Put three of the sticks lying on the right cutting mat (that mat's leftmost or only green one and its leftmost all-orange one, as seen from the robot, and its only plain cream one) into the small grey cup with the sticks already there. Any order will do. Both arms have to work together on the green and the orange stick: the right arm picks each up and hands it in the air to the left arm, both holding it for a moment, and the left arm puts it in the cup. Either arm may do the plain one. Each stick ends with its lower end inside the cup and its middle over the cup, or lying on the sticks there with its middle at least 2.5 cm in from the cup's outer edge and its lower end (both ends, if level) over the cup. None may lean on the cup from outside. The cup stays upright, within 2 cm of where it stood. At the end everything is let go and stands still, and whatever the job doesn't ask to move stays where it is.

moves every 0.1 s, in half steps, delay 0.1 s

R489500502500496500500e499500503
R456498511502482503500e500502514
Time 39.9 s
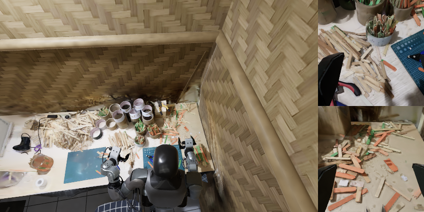C558 R547768355490529595599499511082e553762269 L444752326536560572590496457082e441749265

R410496518503462505500e499504530
R360492519505442507500e497506546
R320492507505424504500e495504557
R290494485507406500500e493502568
R276500453507394493500e492498573
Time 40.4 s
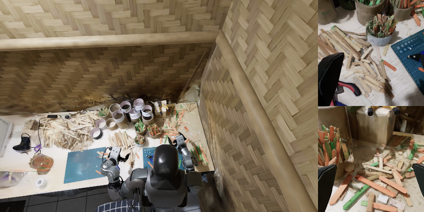C558 R517766358448523582585501553082e552762279 L444752326536560572590496457082e441749265

R278510418506384484500e490492580
R298528384505378472500e488484584
R337550360507378461500e485478581
R384572349507382451500e483472577
R437590356508390441500e481468571
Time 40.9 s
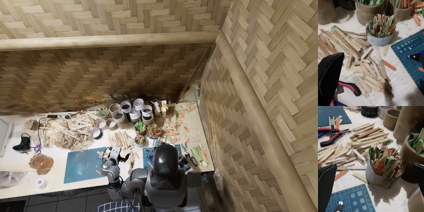C558 R476771335408537513508486599082e549759296 L444752326536560572590496457082e441749265

R486600378508400434500e481464567
R527600406507414432500e482464559
R551588436507430437500e483466549
R560572461507446444500e486470539
R556552483508460455500e488476528
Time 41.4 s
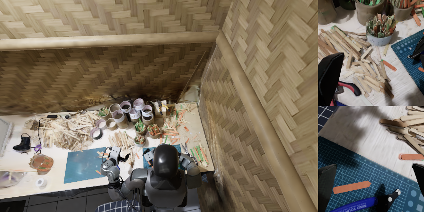C558 R480790315444575466442493581082e546752308 L444752326536560572590496457082e441749265

R539530497506476469500e491484518
R521512505503490486500e495492511
R505500507
R500496510
R498494511
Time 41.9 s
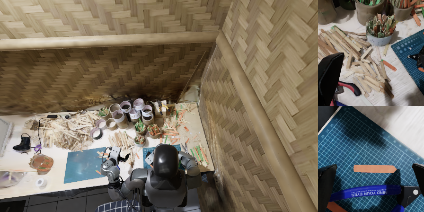C558 R485794314458582462432500573082e545750311 L444752326536560572590496457082e441749265

R499494513
R498494511
R498494511
R498496508
R499498506
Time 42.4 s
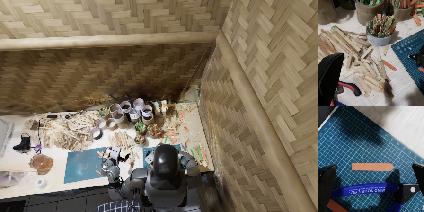C558 R485794315458583463433499574082e545750311 L444752326536560572590496457082e441749265

hold
hold
hold
hold
R499502498500500500484 L500500500500500500460
R501504497500500500484 L500500500500500500460
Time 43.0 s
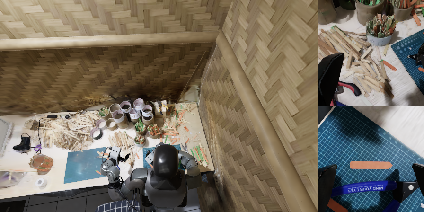C558 R485794315458583463433499574075e545749311 L444752326536560572590496457068e441749265

R501506497500500500490 L500500500500500500460
R501508494 L500500500500500500477
R501512494 L500500500500500500489e497488485
R501510494 Le496486483
R501510494
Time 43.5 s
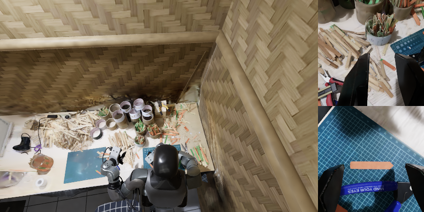C558 R485795315458583463433499574066e545750311 L444752325537560571590495457026e441748264

R501510494 L499496503
R501512494e503496505
R501512494e503496505
R502510492 Le496482483
R503508493 Le496482481
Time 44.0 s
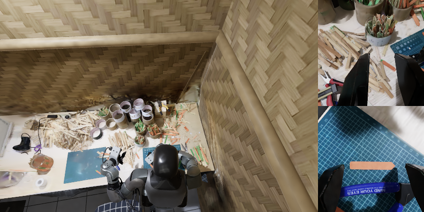C558 R485796315458583463433499574066e545749312 L443752326536560571590496457026e441747263

R504508495 L503498501
R504510495 L502496503
R504512495
R504512495
R503512493
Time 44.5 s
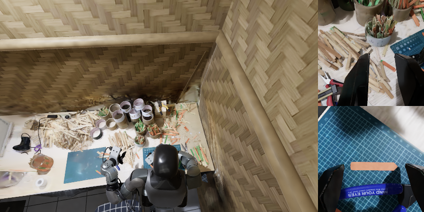C558 R485797314458583463433499574066e545749311 L444752326537559571590496457026e440745261

R503510493 Le498486487
R502510496 Le498486487
R501510497
R502512496
R499510496
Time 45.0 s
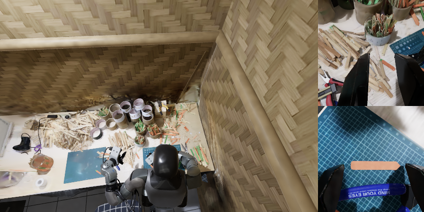C558 R486799314458583463433499574066e545750311 L444752326537560571590496456026e440744260

R501510494
R501510497
R502510496
R502510496 Le499488488
R501510494 Le499486488
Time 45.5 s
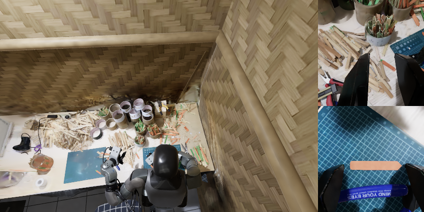C558 R486800314457582463433499574066e544750311 L444752326537560571590496457026e440743259

R501510494
R500500500 L500500500
R500500500500500500500 L500500500
hold
hold
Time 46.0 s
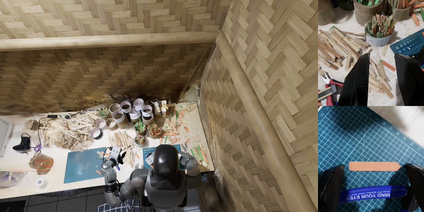C558 R485800314457582463433499574066e544750311 L444752326537559571590496456026e440742258

hold
hold
hold
R502504499
R500504500500500500478
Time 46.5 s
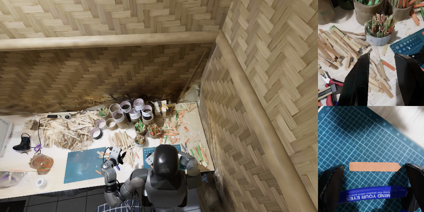C558 R485800314457582463433499574066e544750311 L444752326537560571590496457026e440742258

R500504500500500500478
R500502500500500500487
R500502500500502500488
R501502502500502500488
hold
R496488508502506503490
R491472516504508509490
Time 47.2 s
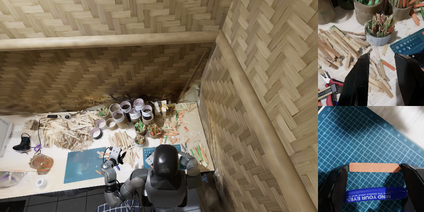C558 R485800314456582463433498574056e545750311 L444752326537560571590496457026e440742258

R479442534506514520490
R469420546510518529490
R461410556511522534490
R457410561512524535490
R456412567512524535490
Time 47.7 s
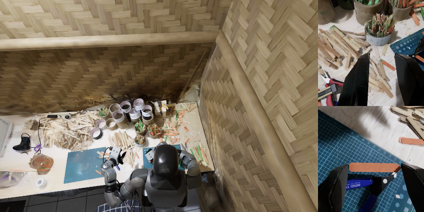C558 R480787324438575477447481583056e547749312 L444752326537560571590496457026e440742258

R458414570514524534490
R458416573515522536490
R455418572513522537490
R454422573513522537490
R453424576512522535490
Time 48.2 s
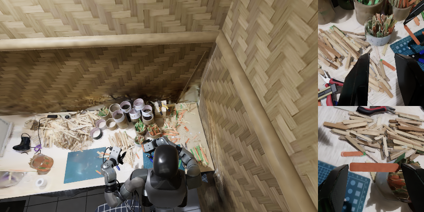C558 R470770341417556499473461588056e544747314 L444752326537560571590496457026e440742258

R454426578514522534490
R454428578514522534490
R471450549509514523490
R486472522504506512490
R495486503
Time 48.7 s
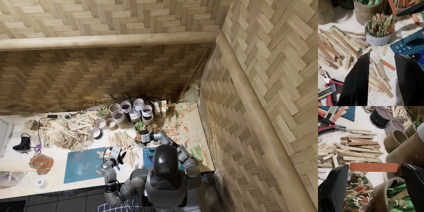C558 R464761353410542514491452587056e539744316 L444752326537560571590496457026e440742258

R494488499
R496488498
R495488496
R495490496
R496492498
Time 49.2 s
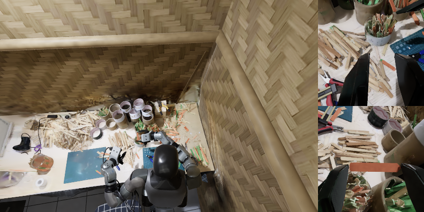C558 R464760353410541514491452587056e539744316 L444752326537560571590496457026e440742258

R498494497
hold
hold
hold
hold
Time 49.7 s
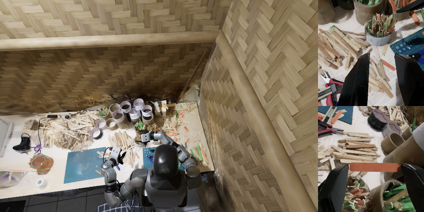C558 R463759353409540513491451587056e539744316 L444752326537560571590496457026e441744259

L501502504502498492500e502506503
L504508517507494471500e508522512
L512516535512488443500e519546524
L523524555515484417500e529562538
L538530569513486399500e537568550
L554534575509492394500e543566558
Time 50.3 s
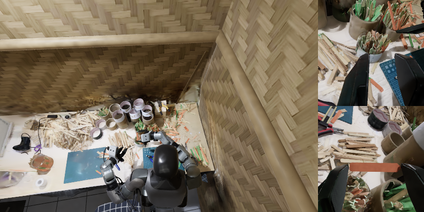C558 R463759353409540513491451587056e539744316 L446755335549533580585461464026e444751264

L566532574507500401500e544556560
L566524564502506418500e539542553
L552514544501508446500e526526538
L532504522501506473500e514512520
L517500507500504490500
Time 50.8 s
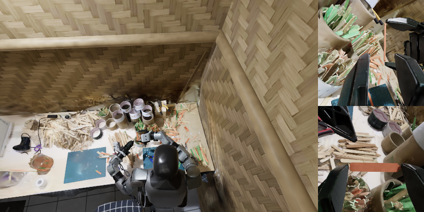C558 R463759353409540513491451587056e539744316 L456761346558503581553423464026e451760274

L509494503
L509492503
L509492503
L511492502
L508494502
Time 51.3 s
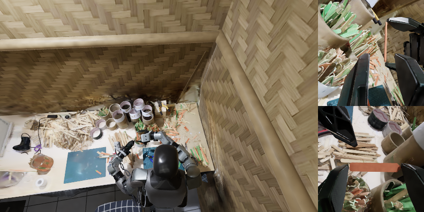C558 R463759353409540513491451587056e539744316 L457761347559502581552422464026e452761274

L506494501
L503496501
hold
hold
hold
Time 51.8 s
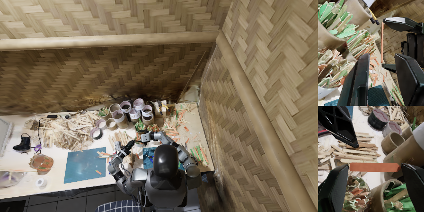C558 R463759353409540513491451587056e539744316 L458760347560501580551423463026e452761276

hold
L510500518e506506513
L531498549e516514540
L543496558e521516551
L528502537e514508531
L511508512
L503508501
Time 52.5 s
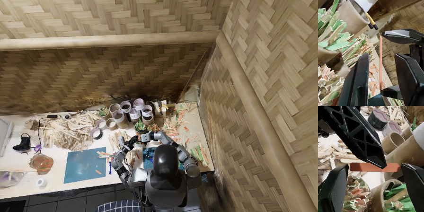C558 R463759353409540513491451587056e539744316 L463759355560500580551423462026e454763282

L501504502
L501504502
hold
hold
hold
hold
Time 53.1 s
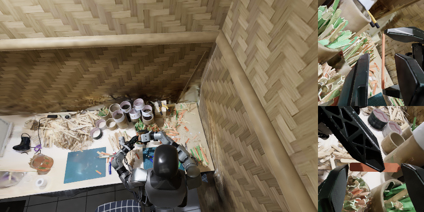C558 R463759353409540513491451587056e539744316 L463759355560501580551423463026e454763282

hold
L500500500502500499474
L500500500502500499474
L500500500502500499487
hold
hold
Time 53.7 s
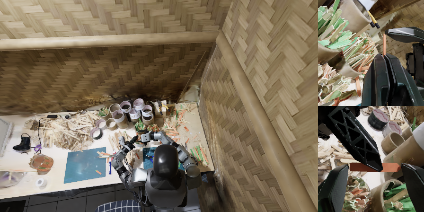C558 R463759353409540513491451587056e539744316 L463760355560501580551423463000e454763282

hold
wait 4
R500502500500500500514
R500502500500500500512
R500500500500500500509
hold
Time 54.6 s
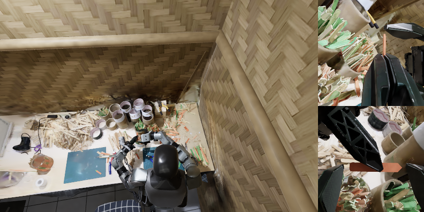C558 R463759353409540513491452587067e540744316 L464759355560500580551423462001e454763282

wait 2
R508494502
R518488505
R532474504
R545464508
R539458497505492511476
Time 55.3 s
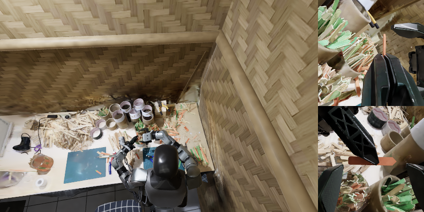C558 R468756354410541513490451587067e543744316 L463760355560500580551423462001e455763282

R530458487513486518476
R519460475517480525486
R514458471520478525500
R507470478513484518500
R503480491507492510500
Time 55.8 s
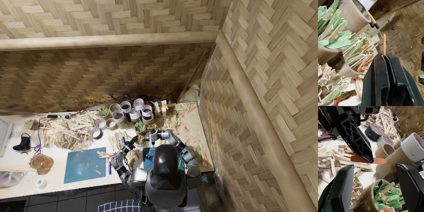C558 R473750350404527506488442580044e548746315 L463760355560500580551423462001e455763282

R501490497
R503496501
R503496501
R503496501
hold
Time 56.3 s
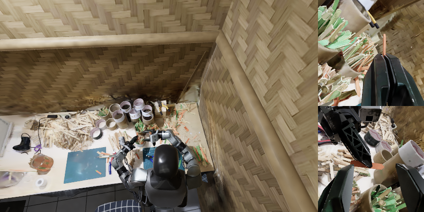C558 R473749350404526505488441580044e549746315 L463760355560500580551423462001e454763282

hold
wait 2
L498502504501502512500e491496501
L499510513505510535500e469484504
L499524520511522568500e444466510
L504538517515538592500e429450513
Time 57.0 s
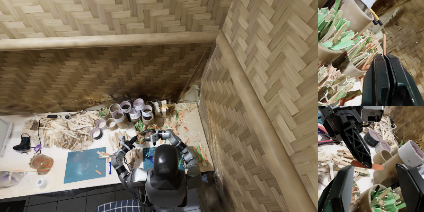C558 R473749350403526505488441580044e549746314 L463762357565514575566440455001e448758283

L508554504513550603500e430442514
L508560490510554595500e441444514
L503550486505542567500e464460511
L499528491504524534500e483480504
L497510499501508512500
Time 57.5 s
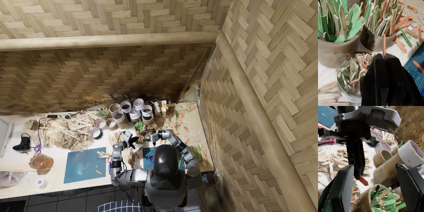C558 R473749350403526505488441580044e549746314 L464771355569546556570478432001e439750284

L497500502
L495498503
L493496505
L493496505
L495496503
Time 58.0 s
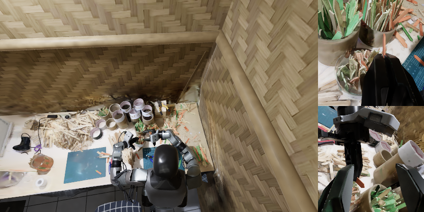C558 R473749350403526505488441580044e549746314 L464771355569547555569478431001e438750285

L495496503
L497498502
hold
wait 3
L500522507498498504500e505504507
L504570519489498512500e513510525
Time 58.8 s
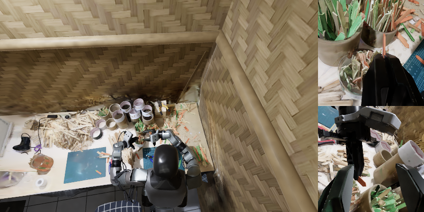C558 R473749350403526505488441580044e549746314 L463771356568547556570479432001e439750286

L509616528480500524500e520516542
L511616519478502525500e518514541
L507578503484502519500e512508521
L504536495491502508500
L503510498
